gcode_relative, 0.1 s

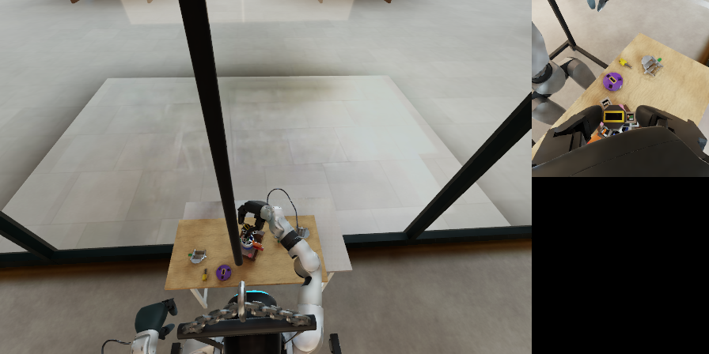R 373 28 268, -44 57 -69, 80 60 -1, 37, tips -27 56 126, -28 100 124, -58 39 54. L 102 264 168, 9 -31 -95, 99 -7 12, 21, tips 13 66 125, 12 90 123, 46 35 50. Camera -75 -17 1056, 66 -4 -75, -5 -100 1

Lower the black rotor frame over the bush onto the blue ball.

T1 G91 G1 X0.0 Y0.1 Z-2.7 A0.3 B0.1 C0.1 S0.0
T2 G91 G1 X0.0 Y0.0 Z0.0 A0.0 B0.0 C0.0 S26.0
